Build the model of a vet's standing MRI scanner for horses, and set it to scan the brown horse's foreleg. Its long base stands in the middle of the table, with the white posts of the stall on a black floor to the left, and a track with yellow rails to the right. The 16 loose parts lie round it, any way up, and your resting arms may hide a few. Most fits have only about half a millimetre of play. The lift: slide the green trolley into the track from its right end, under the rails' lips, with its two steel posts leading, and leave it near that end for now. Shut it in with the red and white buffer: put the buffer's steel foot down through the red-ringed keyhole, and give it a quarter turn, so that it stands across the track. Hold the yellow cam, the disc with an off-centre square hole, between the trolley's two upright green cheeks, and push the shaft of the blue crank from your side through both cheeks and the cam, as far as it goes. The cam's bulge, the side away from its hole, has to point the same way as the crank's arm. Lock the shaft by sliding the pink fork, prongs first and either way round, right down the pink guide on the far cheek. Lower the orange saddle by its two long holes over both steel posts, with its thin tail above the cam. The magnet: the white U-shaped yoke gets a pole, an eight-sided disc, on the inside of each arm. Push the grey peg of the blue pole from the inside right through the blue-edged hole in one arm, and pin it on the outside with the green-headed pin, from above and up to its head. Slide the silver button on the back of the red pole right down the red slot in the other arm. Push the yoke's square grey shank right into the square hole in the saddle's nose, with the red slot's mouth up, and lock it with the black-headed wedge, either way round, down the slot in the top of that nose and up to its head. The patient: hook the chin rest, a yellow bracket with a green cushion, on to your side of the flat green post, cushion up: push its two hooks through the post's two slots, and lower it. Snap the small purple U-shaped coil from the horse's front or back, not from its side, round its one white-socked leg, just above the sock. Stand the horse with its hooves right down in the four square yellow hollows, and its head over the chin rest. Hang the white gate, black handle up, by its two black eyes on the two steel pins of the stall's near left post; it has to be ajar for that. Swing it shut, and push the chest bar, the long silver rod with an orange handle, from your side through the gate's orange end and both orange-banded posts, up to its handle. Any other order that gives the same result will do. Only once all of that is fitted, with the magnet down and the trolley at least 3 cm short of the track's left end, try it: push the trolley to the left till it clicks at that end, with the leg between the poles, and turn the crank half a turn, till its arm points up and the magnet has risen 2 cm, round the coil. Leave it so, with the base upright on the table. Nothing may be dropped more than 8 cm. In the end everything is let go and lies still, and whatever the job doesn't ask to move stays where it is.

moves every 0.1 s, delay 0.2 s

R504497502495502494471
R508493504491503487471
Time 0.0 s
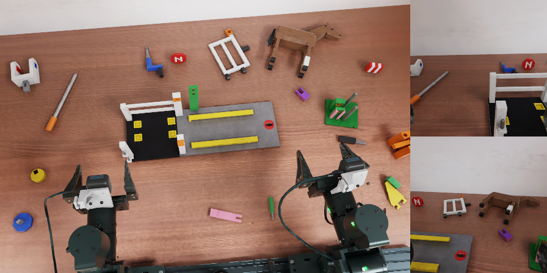C571 R568678308479509597598501521097 L447682299487511599599505512096

R510483506490503482487
R511469508493503480500
R512469510493502479500
R513472512492502478500
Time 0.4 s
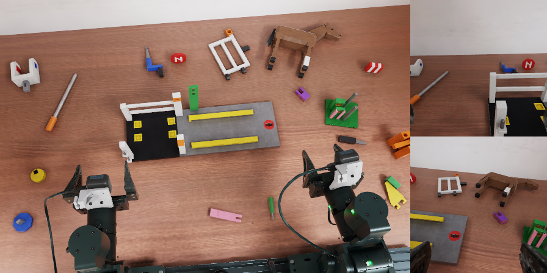C571 R569682309481527595597493521069 L447682299487511599599505512096

R514473515492500478500
R514474517492499478500
R513475519492498479500
R512476520492497479500
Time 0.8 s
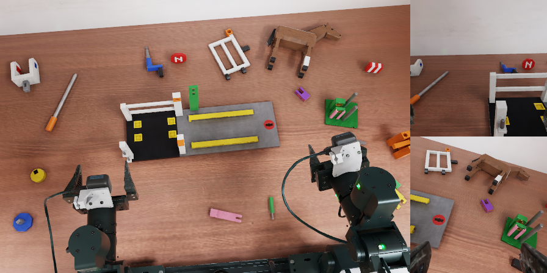C571 R572678312489545589594476524069 L447682299487511599599505512096

R513477521492497479500
R514478523492496479500
R515481524491495480500
R515483526490494480500
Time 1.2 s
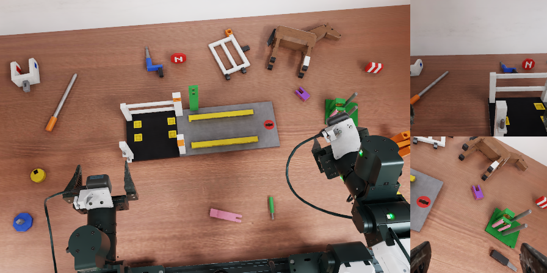C571 R574677317496560580587462533069 L447682299487511599599505512096

R514486526489493481500
R514486528490492481500
R515489528490491482500
R516492529489491483500
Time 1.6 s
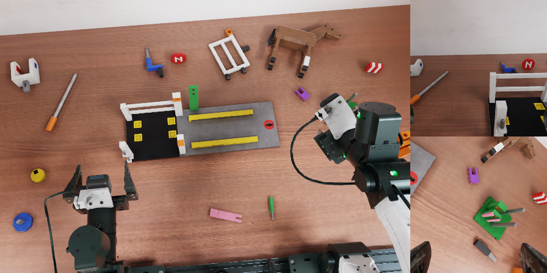C571 R578678325504576565574455549069 L447682299487511599599505512096

R516496528488490484500
R516498529488489484500
R516501529487488485500
R516503529487488486500
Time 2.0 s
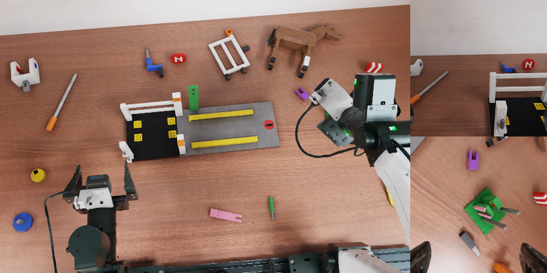C571 R581681332509585552563455563069 L447682299487511599599505512096

R517505528487487487500
R517508527486486487500
R517511526486486488500
R517514525485486489500
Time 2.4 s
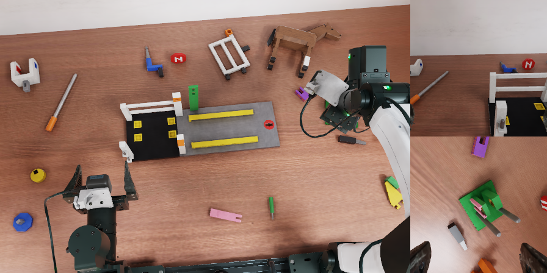C571 R584687339515592535549462578069 L447682299487511599599505512096

R518516523485485490500
R519518523485485491500
R518518521486485492500
R516516518488487494500
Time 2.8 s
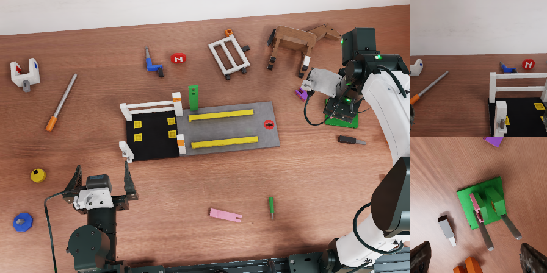C571 R588696344520597517535477591069 L447682299487511599599505512096

R513512515490488495500
R510504513495491496500
R509503512497493497500
R509502510497494497500
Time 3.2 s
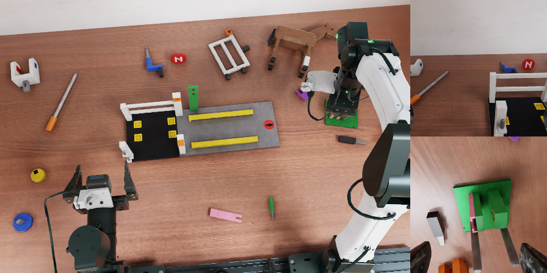C571 R591704348523597505522490597069 L447682299487511599599505512096

R509504510496495497500
R509505509496495497500
R508504509497495497500
R509503509497496498500
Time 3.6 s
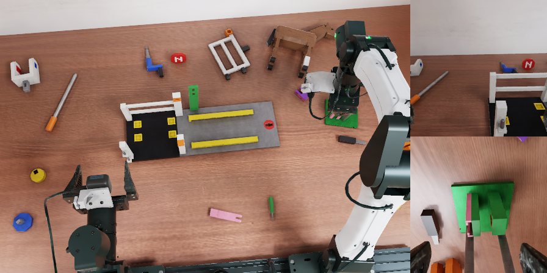C571 R593706349524597500517496599069 L447682299487511599599505512096

R509503509497496498500
R508501509499497498500
R506499508500498498500
R505496507
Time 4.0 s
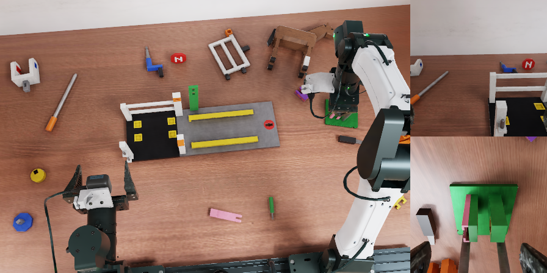C571 R594709350524597496513501599069 L447682299487511599599505512096

R505496507
R505497507
R505497506
R504497505
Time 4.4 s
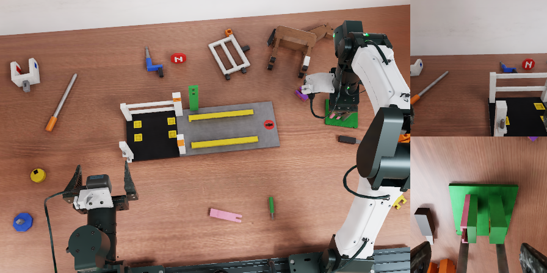C571 R594709350525597496512501599069 L447682299487511599599505512096

R503498503
R501499502
hold
hold
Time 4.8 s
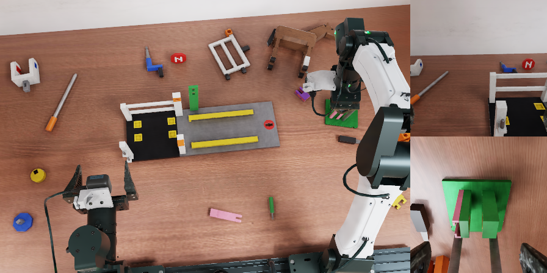C571 R595708351526597497512500599069 L447682299487511599599505512096

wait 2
R502511501
R504522502
R504522500
R503525494
R502526493
R501522493
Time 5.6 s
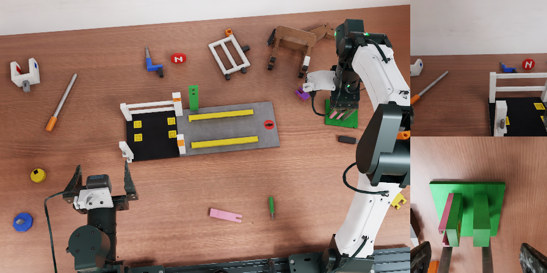C571 R596712353526597498512498599069 L447682299487511599599505512096

R502521491497500500500
R502519492
R502518492
R502518491
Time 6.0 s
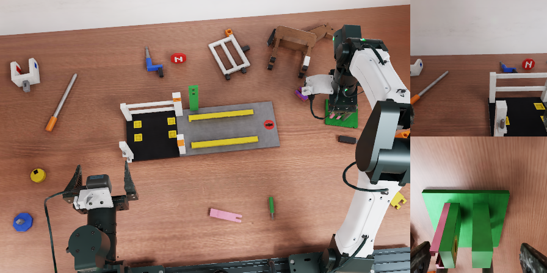C571 R597717353526596499512498599069 L447682299487511599599505512096

R502517492
R502516492
R502516492
R502517492
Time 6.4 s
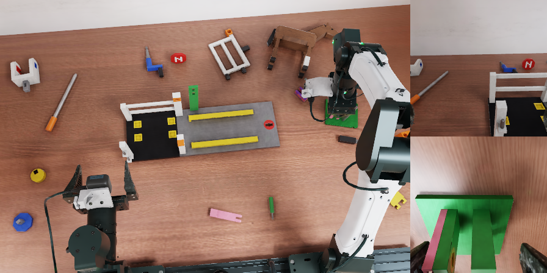C571 R598720353526596498512498599069 L447682299487511599599505512096

R501514492
R500512492
R500509492
R500508493498500500488
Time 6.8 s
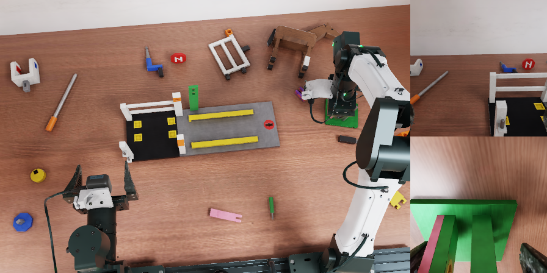C571 R598722353526596498512499599069 L447682299487511599599505512096

R500509493498500500488
R499508493498500500494
R499506494
R500503496
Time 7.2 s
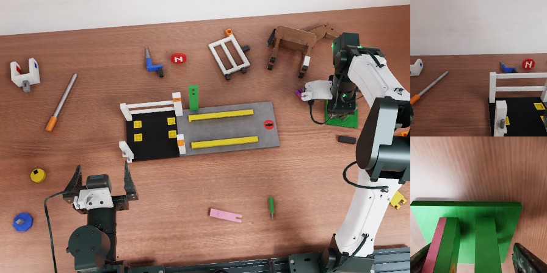C571 R599723352526596498512499599057 L447682299487511599599505512096

R500501499
R500500500500500500491
R500500500500500500491
hold
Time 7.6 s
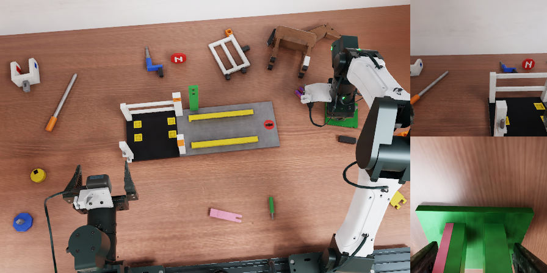C571 R598724351526596496512501599055 L447682299487511599599505512096

hold
hold
hold
R500500500500500500480
R500500500500500500480
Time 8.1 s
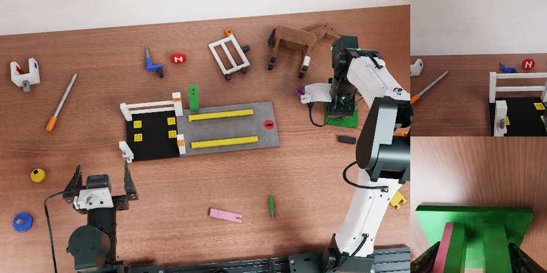C571 R598724351526596496512501599049 L447682299487511599599505512096

R500500500500500500487
R500500501500500500487
R500500500500500500487
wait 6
R500488499
R500476498
R494472499502505501490
R488469502505511503490
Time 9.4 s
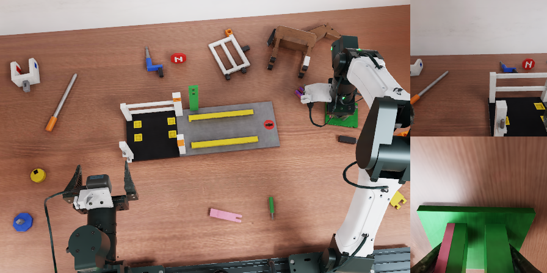C571 R598724351526596495512502599042 L447682299487511599599505512096

R484468508510518503490
R483467511513523503490
R480465512514525503490
R478463511515526504490
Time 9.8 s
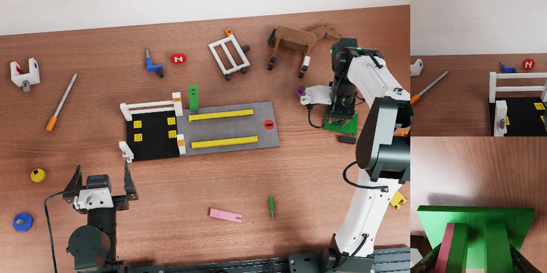C571 R597724346524596488522507597042 L447682299487511599599505512096

R477461512516527504490
R477460510515528504490
R476463506513528504490
R476466505512528504490
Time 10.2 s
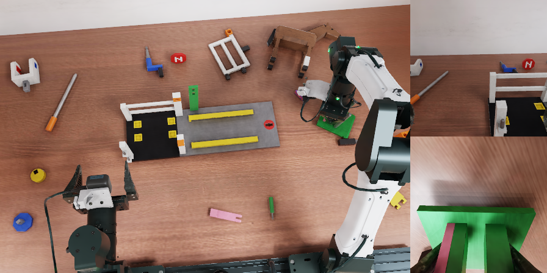C571 R593721346519598488545502589042 L447682299487511599599505512096

R476467504511528504490
R476467502510528504490
R476467501510528504490
R476467500509528505490
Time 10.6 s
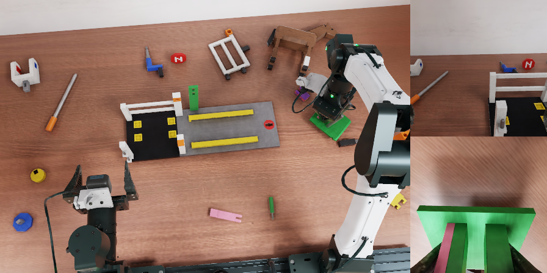C571 R589718345514598488567499574042 L447682299487511599599505512096

R476468498508528505490
R476469497508529505490
R476471497507529505490
R475471495506529505490
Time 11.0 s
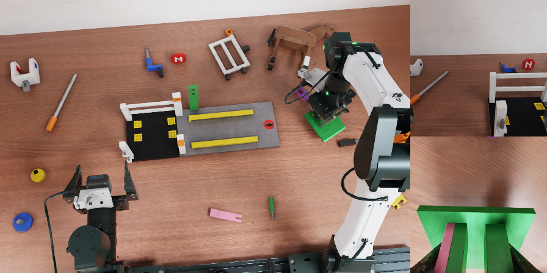C571 R584715343509599488584498554042 L447682299487511599599505512096

R475472495506528505490
R476472495506528505490
R476472496505528505490
R477473496505529505490
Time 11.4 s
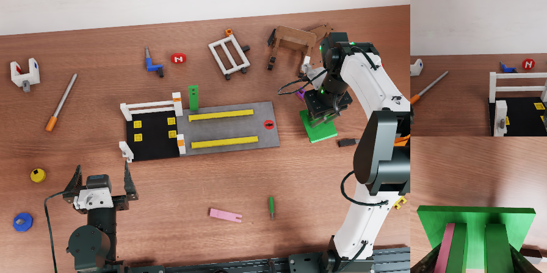C571 R579713341504599488597500526042 L447682299487511599599505512096

R477475497504529505490
R477475497504529505490
R477476498504528505490
R477476499505528505490
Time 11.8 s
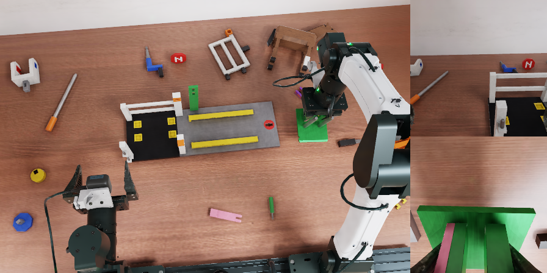C571 R576711340499599487600501502042 L447682299487511599599505512096

R477477499504528505490
R478478500504529505490
R478480501504529505490
R478481500503529505490
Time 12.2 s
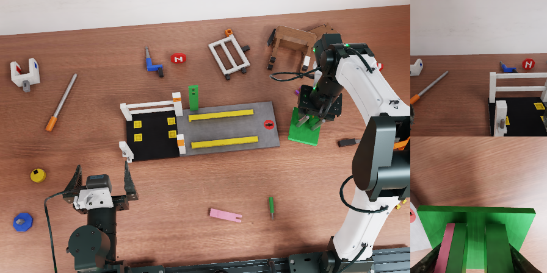C571 R573711338495599487597502476042 L447682299487511599599505512096

R478481502504528506490
R478482503504528506490
R479482504504528506490
R479483505503528505490
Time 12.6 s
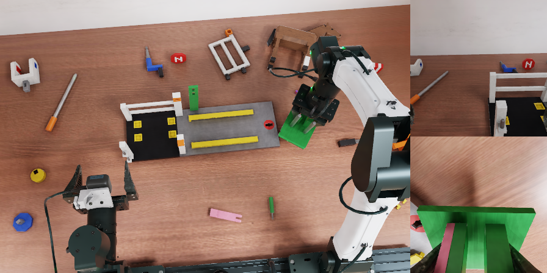C571 R569712337490599486587502450042 L447682299487511599599505512096

R479484505502528505490
R479486506502528506490
R480489506502528506490
R480490505501528506490
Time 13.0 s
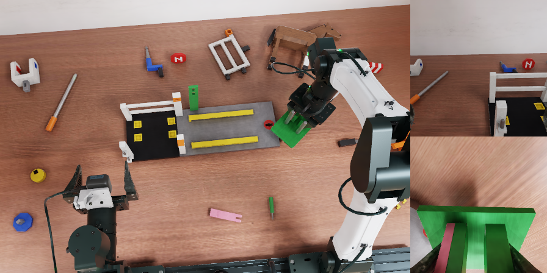C571 R566713337486598488571502429042 L447682299487511599599505512096

R480490504500528506490
R479491504499528506490
R479492504499528507490
R479493504498528507490
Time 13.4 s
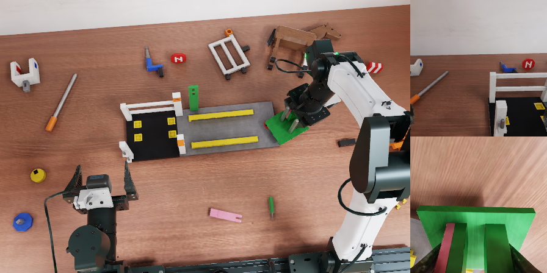C571 R564715338482598491549501413042 L447682299487511599599505512096

R480495503498526507490
R481497503498523506490
R483496502498516506490
R485496501499510505490
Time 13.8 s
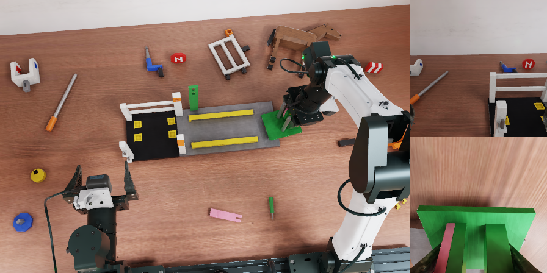C571 R561717339478597494525500403042 L447682299487511599599505512096

R487498502500505504490
R488501501501502504490
R488503500501501504490
R488503500500501504490
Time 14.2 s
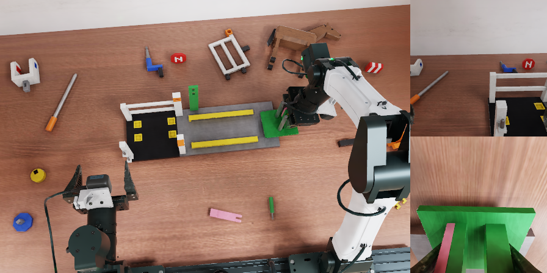C571 R560718339477597495515499401042 L447682299487511599599505512096

R488500500500501504490
R488496501501500504490
R488495500501500504490
R489495500500500503490
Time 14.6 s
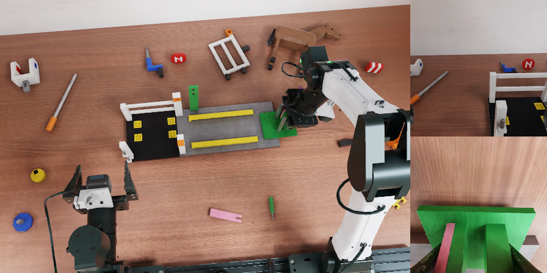C571 R560721339476597495514499401042 L447682299487511599599505512096

R489495500500500503490
R489495500500500503490
R490495500
R493495501
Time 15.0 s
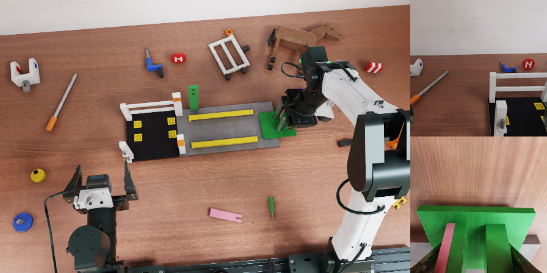C571 R559721339476597496514499401042 L447682299487511599599505512096

R497495501
R499496502
R500496503
R500496503
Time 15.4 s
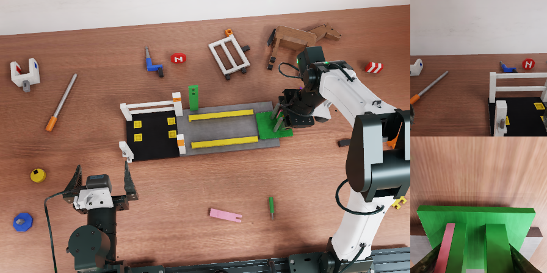C571 R557721339474596495514499401042 L447682299487511599599505512096

R500496503
R500496503
R500496503
R500496503
R500496503
R500496503
R500497502
R500498501
R500498501
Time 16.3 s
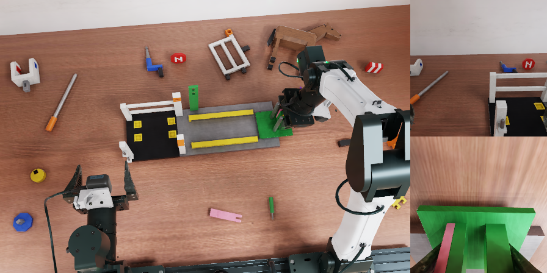C571 R557720339473596495514499401042 L447682299487511599599505512096

R500498501
R500498501
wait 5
R499500500
R498502501500500501490
R498504500
R498505500
R499505499
R499505499
R499505499
R499505499
R499505499
R499505499
R499505499
R500505498
R500505497
R500505497
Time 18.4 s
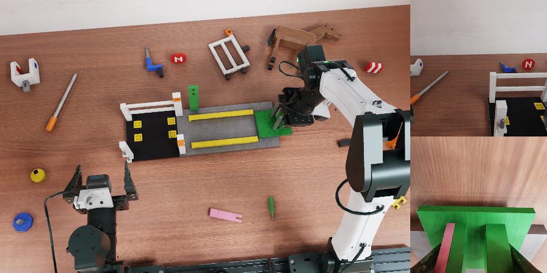C571 R557720340473596496514500401042 L447682299487511599599505512096

R500505497
R500505497
R500505497
R501505497499500499490
R502504497500500498490
R502503496
R501501497
R498499499500500499490
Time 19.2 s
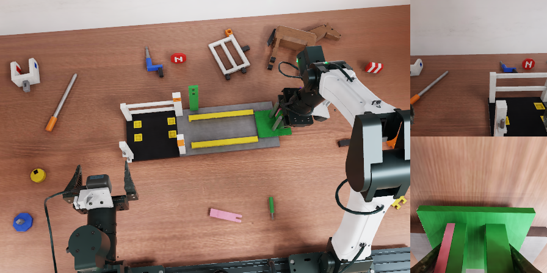C571 R557721340472596496514500401042 L447682299487511599599505512096

R495499499500500500490
R494499499
R492499498
R490499498
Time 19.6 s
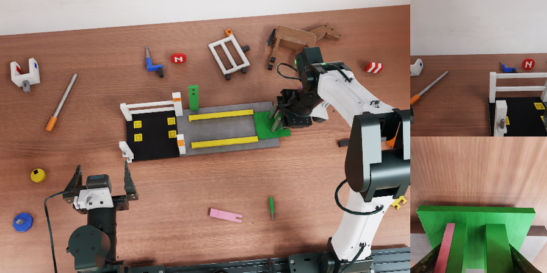C571 R556721339473596496514500401042 L447682299487511599599505512096

R489499497
R491499497
R489499497
R490499496
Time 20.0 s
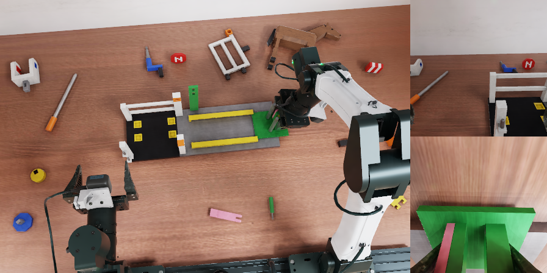C571 R554721339473596496513500401042 L447682299487511599599505512096

R492499497
R492499497
R492499497
R492499497
R492499497
R493499497
